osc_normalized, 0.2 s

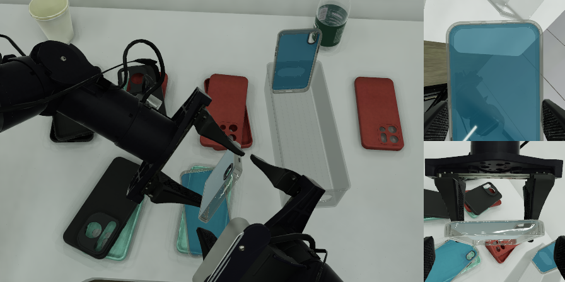R 209 -36 232, 76 51 -40, 64 -52 57, 99. L 259 -13 199, -17 -81 -56, 64 -52 56, 74. Camera 20 -28 691, 50 4 -86, 8 -100 0

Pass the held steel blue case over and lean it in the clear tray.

[0.000, 0.000, 0.000, 0.000, 0.000, 0.000, -1.00, 0.002, -0.002, 0.001, 0.000, 0.000, 0.000, -0.28]
